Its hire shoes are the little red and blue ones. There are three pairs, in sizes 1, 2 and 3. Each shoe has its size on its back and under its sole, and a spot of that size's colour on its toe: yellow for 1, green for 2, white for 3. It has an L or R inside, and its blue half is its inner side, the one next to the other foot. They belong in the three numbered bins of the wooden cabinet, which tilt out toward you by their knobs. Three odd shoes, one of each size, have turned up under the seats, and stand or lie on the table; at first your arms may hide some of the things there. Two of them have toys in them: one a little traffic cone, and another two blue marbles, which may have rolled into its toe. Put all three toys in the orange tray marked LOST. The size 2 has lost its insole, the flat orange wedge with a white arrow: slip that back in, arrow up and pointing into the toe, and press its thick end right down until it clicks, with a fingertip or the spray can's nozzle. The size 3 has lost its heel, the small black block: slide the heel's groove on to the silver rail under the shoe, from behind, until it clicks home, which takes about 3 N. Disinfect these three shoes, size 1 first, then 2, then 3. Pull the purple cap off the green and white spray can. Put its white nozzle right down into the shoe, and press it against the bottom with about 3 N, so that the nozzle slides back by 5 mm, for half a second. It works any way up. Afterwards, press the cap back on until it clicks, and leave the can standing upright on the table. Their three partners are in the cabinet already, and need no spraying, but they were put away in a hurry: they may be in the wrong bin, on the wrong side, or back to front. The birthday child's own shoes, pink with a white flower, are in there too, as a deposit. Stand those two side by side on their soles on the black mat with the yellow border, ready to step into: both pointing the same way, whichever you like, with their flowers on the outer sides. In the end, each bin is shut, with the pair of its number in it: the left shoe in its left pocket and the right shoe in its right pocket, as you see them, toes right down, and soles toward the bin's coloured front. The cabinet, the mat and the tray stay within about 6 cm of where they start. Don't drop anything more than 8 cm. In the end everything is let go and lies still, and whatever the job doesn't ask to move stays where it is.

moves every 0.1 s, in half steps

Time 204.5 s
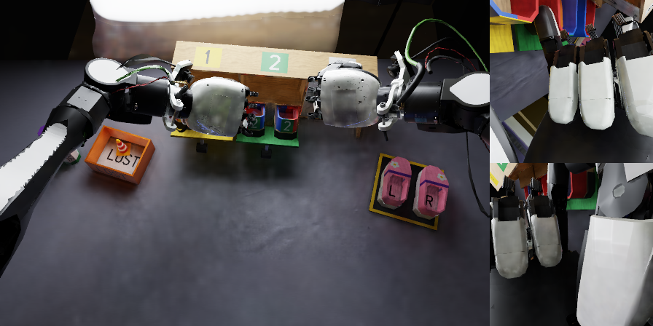C566 R544646353502596526600499494038 L491657349504600495599496486044

R484456434502496512506 L469444443506506475500
R482470434505494515506 L461468432501506482500
R477486431503492516505 L468484426500506488500
R469506432498494511505 L478508433499502492500
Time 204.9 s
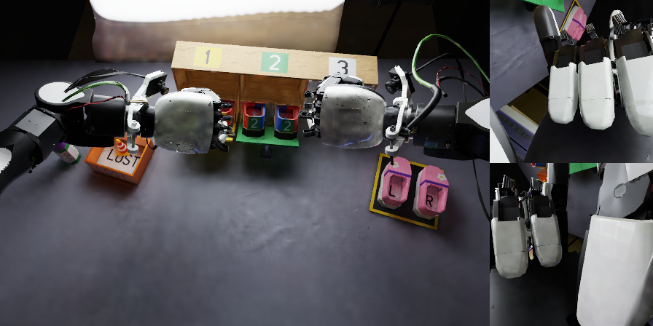C566 R538638341490595528599511499039 L484648339517599500597483483044

R463518440497496507505 L479530441498498498500
R455524441497494507505 L477548443496496503500
R470518459496496503500 L487530462
R469526465496498501500 L497534482498496502500
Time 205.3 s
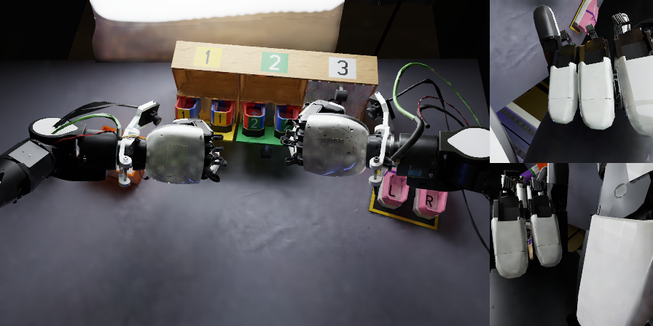C566 R530641330484595526599516503040 L480655328517599499597483483044

R461530466496498503500 L500546500503492506500
R450540460494498503500 L500560500503488508500
R454534462494496503500 L507550493501492506500
R451540466494496499500 L509530503
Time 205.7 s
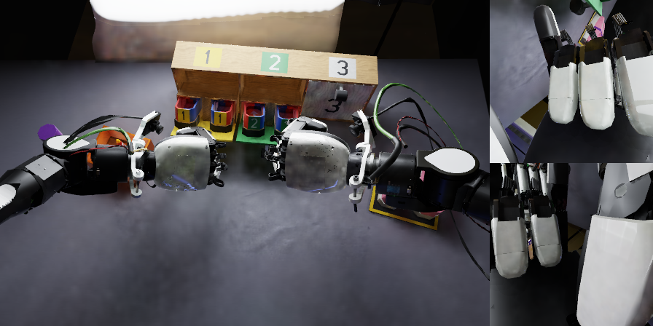C566 R523647325482595525598518502040 L480664330513599504599488489044

R451548474 L507518517
R442556474495500497500 L503516528
R461542477 L503510518
R467546496497504494500 L507508515
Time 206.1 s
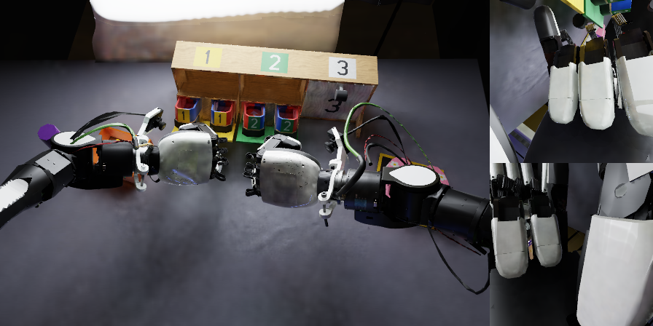C566 R514655322484596523599517501040 L480666333512599504599488490044

R471554518501510492500 L508508519
R474564527502512487500 L508510523
R479556528501506494500 L507504515
R488542533 L505500505
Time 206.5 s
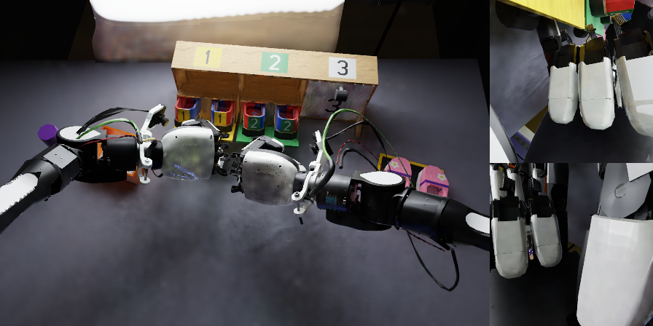C566 R510664327489596526599512496040 L480668336512599504599489490044

R501532538500502500500 L504498499
R507526539 L504498499
R507518525500502500467 L504498499499500496463
R502510510500502500467 L502498500500500498463
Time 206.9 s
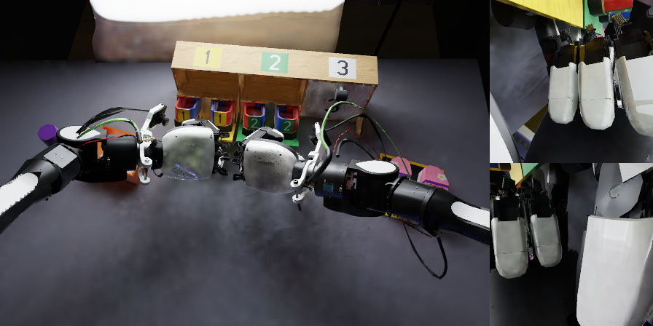C566 R511667333489596526599512494027 L481668336513599504599487490029

R498504500500500500477 L500500498500500500474
R502504498500500498492 L498502500500500500490
R504504499500500498494 L500502498500500500494
R504504499498502500494 L500500500500500500494
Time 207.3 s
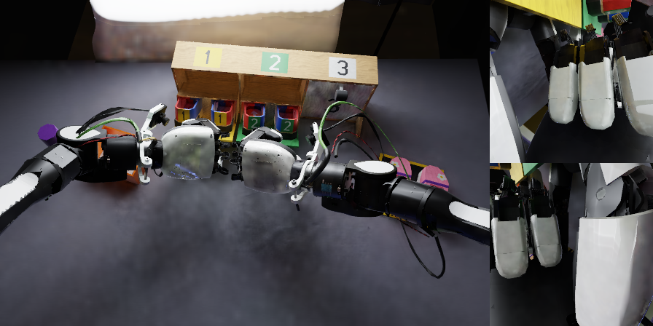C566 R511667333489596527599513495019 L481668336513599504599487490019

R504504499498502500494 L500500500500500500494
R509470517 L499468514
R512436534500502500490 L496436531502498500490
R505416550 L503420548506500499490
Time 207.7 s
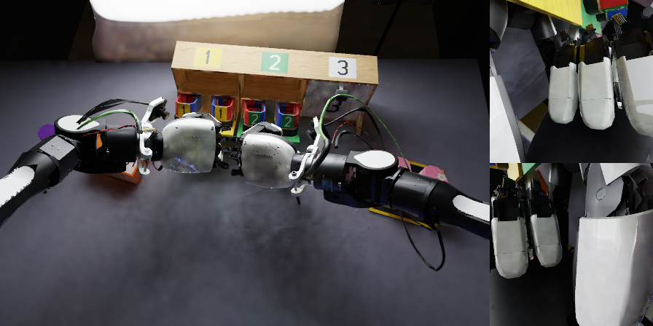C566 R511665334491597523599511494019 L481665337512599501599488490019

R501412563507500503490 L507420560508500497490
R501420575507500503490 L507430574508500497490
R504426587509500503490 L507436582508498499490
R511440596510502500490 L508450586508496499490
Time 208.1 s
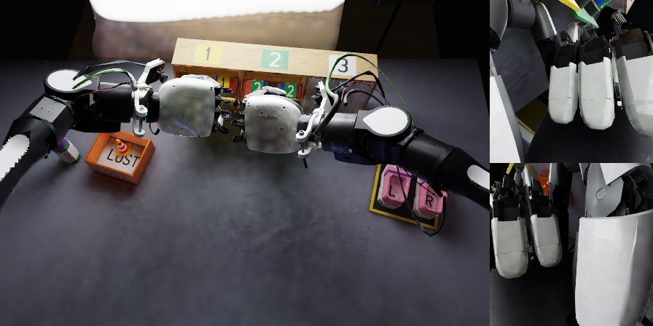C566 R511652343489597522599513495019 L482652348513599502599488488019

R511456596508504501490 L510464586506496499490
R509474570506504501490 L505478562
R505486538504504499529 L502490534504498499529
R501496516502502500529 L500498512502498500529
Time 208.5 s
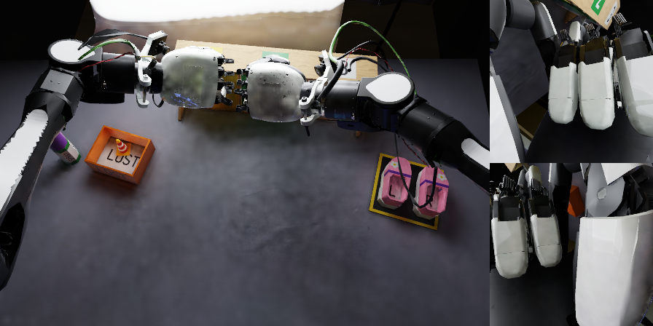C566 R513647356489596526599513495024 L483647359513599505599487489025

R501496508502502500522 L501500504500498500521
R499496504502500500514 L500500500500500500513
R496496501500498500509 L500500500500500500508
R496496501500498502507 L500500500500500500506
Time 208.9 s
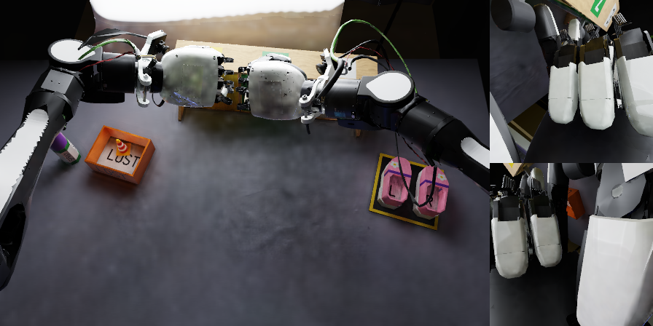C566 R513647357490596526599512494037 L483647360513599505599488490037

R496498501500500502505 L500500500500500500505
R500500500500500500505 L500500500500500500505
R500498500500500500505
R502478479 L494478479
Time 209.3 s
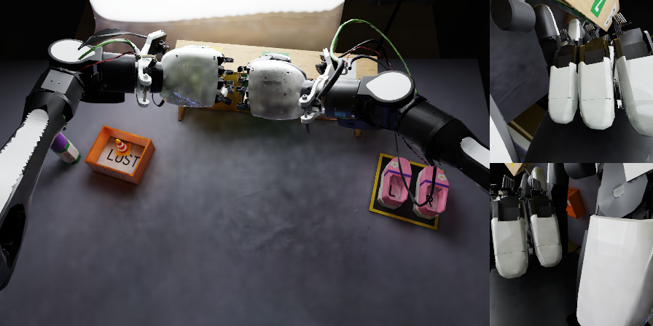C566 R513647356490596526599512494038 L483647359513599505599488490038

R505458458502500502500 L489456459502500498500
R505460436505496507520 L481462438503504493519
R515478428506496509520 L471482430503504491519
R523498427501498508516 L472500426501506492516
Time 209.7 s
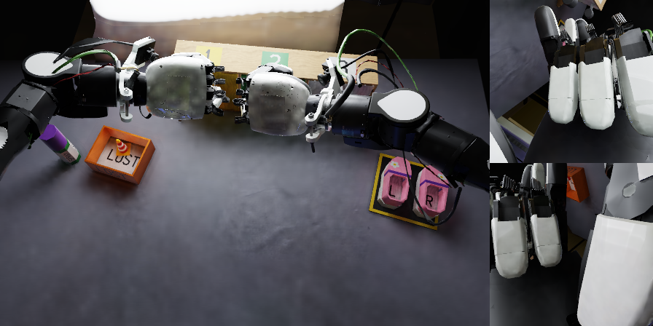C566 R512640347485595529599517497048 L481640351518598508598483488047

R530520430498500502510 L471520430497504496510
R531532433498502498507 L470532436496500501507
R529538438497502494506 L469536443496498503506
R523528457497502496505 L481526461496500503505
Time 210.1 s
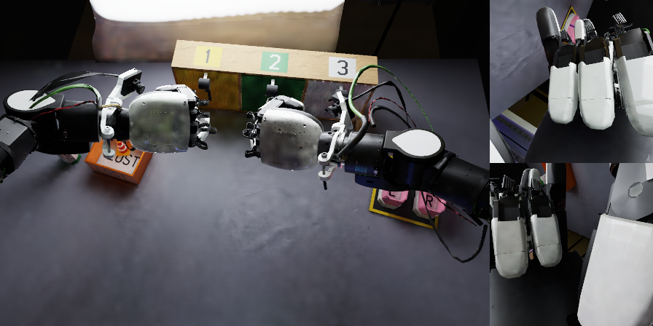C566 R516645334484595528598517497053 L475646338518598506598483487053

R519524468497502496505 L484522470497498505500
R517524472497504494500 L485522476
R516522475497504494500 L487524474499498504500
R512520477 L486520478
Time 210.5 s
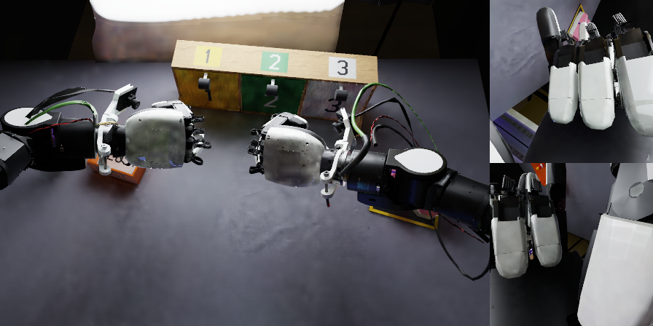C566 R518649329487595527599515495054 L472649334516599507598485488054

R511516482 L489514484498498502500
R514514485497502496500 L490514488
R512512488 L492512489498498502500
R510510488 L492512487
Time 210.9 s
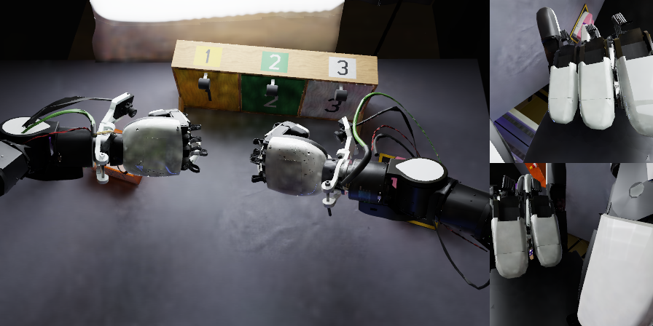C566 R519652326488596527599514495054 L471652332515599506598486489054

R510512488500502498500 L492510487498498502500
R510510488 L492510489
R507506493 L495506495
R506502497 L498504498
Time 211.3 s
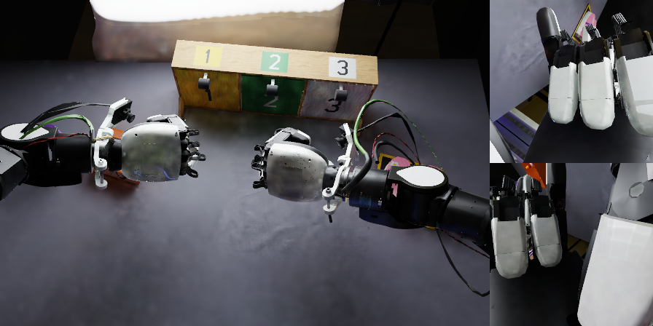C566 R520653325489596527599513495054 L470653330514599505599487489054

R506502501
R506500501
R504500501
R504500501
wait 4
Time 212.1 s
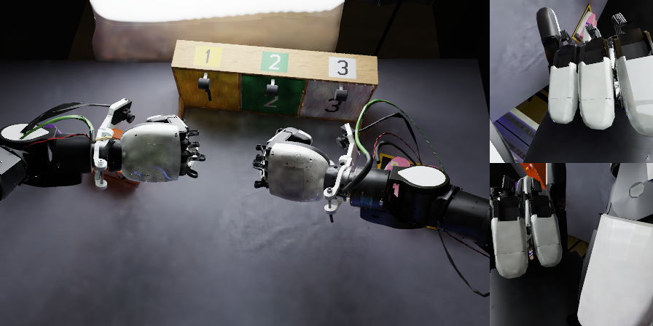C566 R520653325489596527599513494054 L470653330514599505599487490054

hold
hold
hold
hold
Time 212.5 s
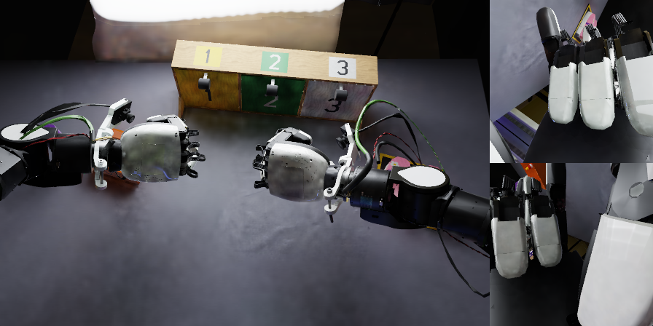C566 R520653325489596527599513494054 L470653330514599505599487490054

hold
hold
hold
hold
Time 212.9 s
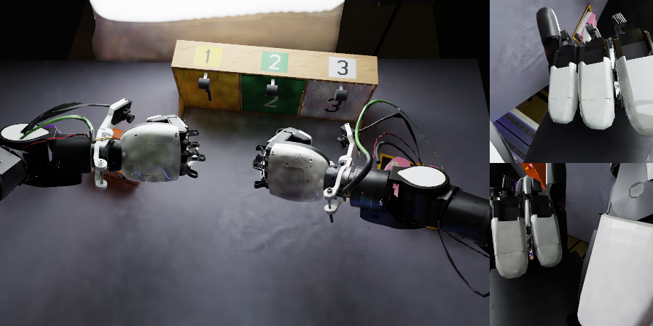C566 R520653325489596527599513494054 L470653330514599505599487490054

hold
hold
hold
hold
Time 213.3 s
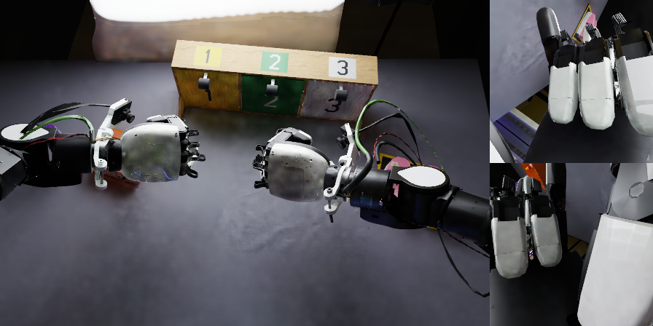C566 R520653325489596527599513494054 L470653330514599505599487490054

done
